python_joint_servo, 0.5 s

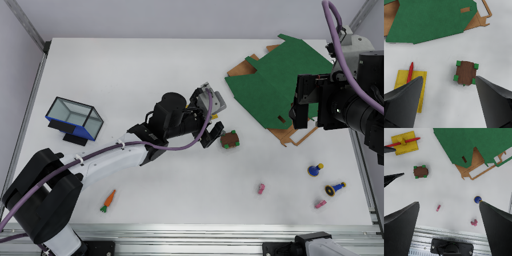R joints 8 74 102 -74 0 1, 279 -262 352, 68 10 -72, 13 -99 -2, 90. L joints -42 105 63 19 19 11, 351 -73 144, 42 -84 -36, -90 -43 -4, 72. Camera 1 -7 860, 42 0 -91, 1 -100 0
right.servo_j([0.147, 1.296, 1.782, -1.284, 0.001, 0.017])
right.gripper.move(0.090)
left.servo_j([-0.738, 1.825, 1.104, 0.339, 0.333, 0.191])
left.gripper.move(0.072)

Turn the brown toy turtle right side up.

left.servo_j([-0.775, 2.009, 1.215, 0.455, 0.479, 0.179])
